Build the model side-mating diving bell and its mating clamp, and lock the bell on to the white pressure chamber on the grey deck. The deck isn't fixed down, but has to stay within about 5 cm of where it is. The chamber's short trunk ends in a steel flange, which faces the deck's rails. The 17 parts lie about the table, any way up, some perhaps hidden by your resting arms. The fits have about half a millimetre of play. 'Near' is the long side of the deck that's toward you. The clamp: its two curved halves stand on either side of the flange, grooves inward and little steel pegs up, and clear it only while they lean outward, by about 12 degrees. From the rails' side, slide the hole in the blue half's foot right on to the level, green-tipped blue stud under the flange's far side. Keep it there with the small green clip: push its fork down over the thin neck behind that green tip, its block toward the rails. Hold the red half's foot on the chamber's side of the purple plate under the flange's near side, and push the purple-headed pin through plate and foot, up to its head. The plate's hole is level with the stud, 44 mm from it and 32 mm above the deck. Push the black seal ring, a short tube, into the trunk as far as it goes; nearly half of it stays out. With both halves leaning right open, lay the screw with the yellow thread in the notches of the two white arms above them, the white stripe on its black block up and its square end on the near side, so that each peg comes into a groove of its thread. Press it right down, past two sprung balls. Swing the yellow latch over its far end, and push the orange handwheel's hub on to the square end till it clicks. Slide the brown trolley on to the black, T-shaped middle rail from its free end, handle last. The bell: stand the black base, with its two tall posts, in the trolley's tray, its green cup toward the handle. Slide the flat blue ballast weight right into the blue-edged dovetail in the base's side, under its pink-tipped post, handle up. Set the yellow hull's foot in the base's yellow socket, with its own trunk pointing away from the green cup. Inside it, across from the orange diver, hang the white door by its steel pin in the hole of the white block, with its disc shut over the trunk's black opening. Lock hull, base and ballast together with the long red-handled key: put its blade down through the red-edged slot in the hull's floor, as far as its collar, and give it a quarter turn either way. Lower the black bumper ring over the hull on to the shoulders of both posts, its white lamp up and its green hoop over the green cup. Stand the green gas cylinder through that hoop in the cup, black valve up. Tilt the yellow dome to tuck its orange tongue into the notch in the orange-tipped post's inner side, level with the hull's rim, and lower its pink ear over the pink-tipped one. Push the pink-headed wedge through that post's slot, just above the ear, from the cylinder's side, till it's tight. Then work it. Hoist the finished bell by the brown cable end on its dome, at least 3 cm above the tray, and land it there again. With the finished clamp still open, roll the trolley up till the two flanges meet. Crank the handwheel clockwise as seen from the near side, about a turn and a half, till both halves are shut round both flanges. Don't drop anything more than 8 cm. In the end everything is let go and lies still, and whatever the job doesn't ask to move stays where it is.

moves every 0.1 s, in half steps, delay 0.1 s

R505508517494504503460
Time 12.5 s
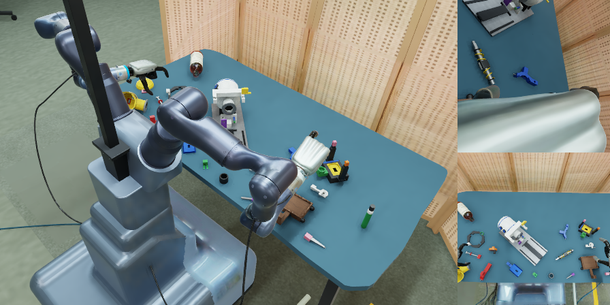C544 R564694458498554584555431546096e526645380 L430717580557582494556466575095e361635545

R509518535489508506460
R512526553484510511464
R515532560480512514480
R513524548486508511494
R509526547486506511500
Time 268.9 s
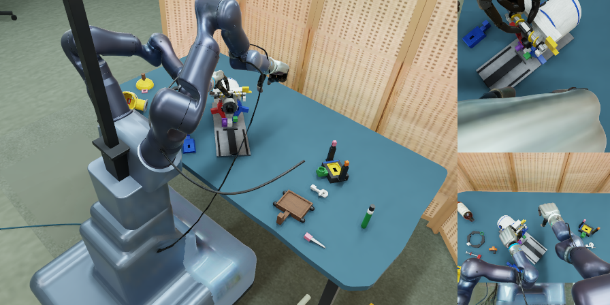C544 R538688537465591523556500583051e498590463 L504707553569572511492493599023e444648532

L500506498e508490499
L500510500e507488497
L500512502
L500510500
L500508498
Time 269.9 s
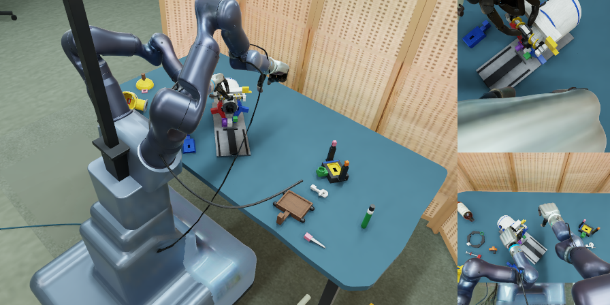C544 R538688537465591523556500583051e498590463 L504710553569571511492493599023e445647531

L498508498
L500510498498500502490
L498508498
L497506496
L497506496
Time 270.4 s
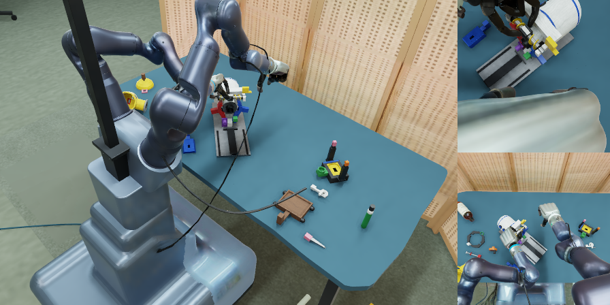C544 R538688537465591523556500583051e498590463 L504711553569572511491493599023e446646530

L498506498
L498506498
L498506498
L498506498
L498506498
L497508496
L497508496
L497510496
L497510496
L500500500500500500490
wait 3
L500502500500500500521
L500502498500500500521
L500500498500500500516
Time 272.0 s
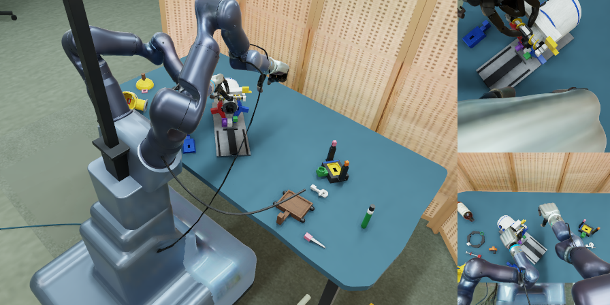C544 R538688537465591523556500583051e498590463 L504711553569571511491493599027e447646530

L500498500500500500505
hold
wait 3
R488508514504496499500 L500478500
R479516530507492497500 L500456500
R465518543511492496500 L472460505496496491531
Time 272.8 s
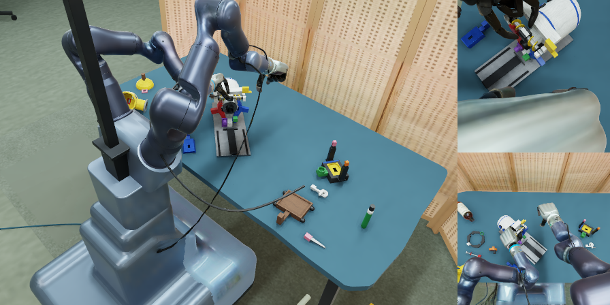C544 R536689539465591524554498584051e497591464 L504708553569572511491493599033e446645531

R459516550511492496500 L444476506491492483531
R463510541507494497500 L443490511492492489515
R464514535 L443496511492492489500e469494532
R461520534498502500500 L435504510489490484500e462496536
R457522532496504501500 L427510512490490488500
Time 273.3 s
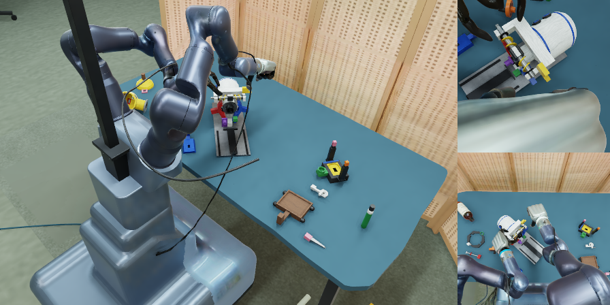C544 R526693550467590528551492586051e490599472 L490704554578562510484504599060e438643540

R468524522496504503500 L428508515488488490500
R474528515494504503500 L428506517488486492500
R482528512493506503500 L430506519489484494500
R480524512493504503500 L435508524488480500500e474480523
R483524509494504501500 L435508532487474506500e482468522
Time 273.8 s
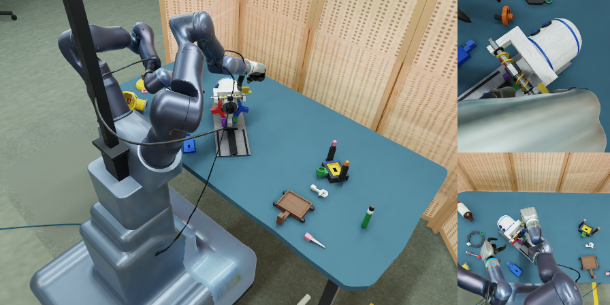C544 R519700555465590525554498584051e481605476 L473705558580557515471516594060e427645547

R489516506 L455506523492482510500
R494508501 L459520518489480508500
R502500500 L449534524488472510500
L464524517493480507500e505478503
L472532505494484503500e514484497
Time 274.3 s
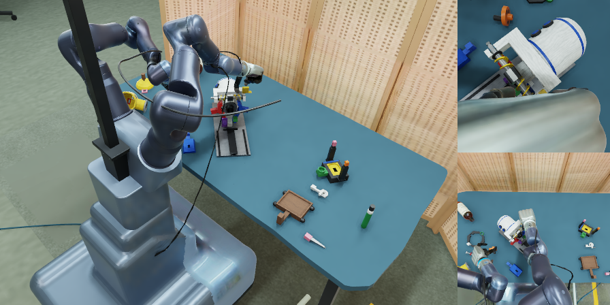C544 R518702555466591524555499583051e477607477 L462710563572565524453520586061e424642550

L468550504493480503500
L466556504493478503500
L469560500492480501500
L471562499494482501500e504520491
L475558498494484501500e508516490
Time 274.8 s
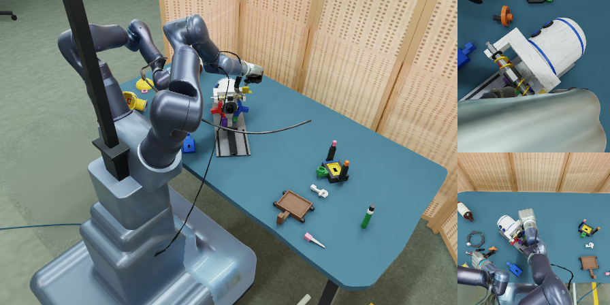C544 R518702556466591524555499583051e477607477 L454722565566567533438524575061e424645549

L487536496496490501500
L494530499498492498500
L496534501498494500500
L498532502498494500500
L500526502
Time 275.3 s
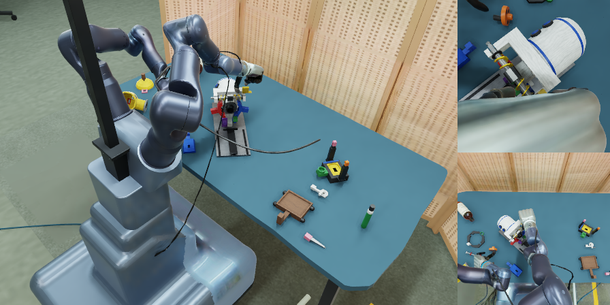C544 R518702555466591524555499583051e477607477 L452732565563568537432525569061e425648546

L498516500
L502514500
L505514503
L507514503
L507512503
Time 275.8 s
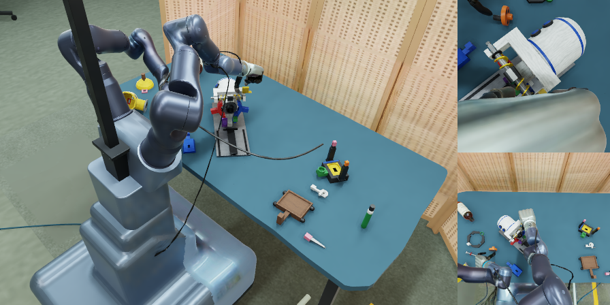C544 R518702555466591524555499583051e477607477 L452735566563568538431526568061e426650545

L507514503
L506510501
L504506499
hold
hold
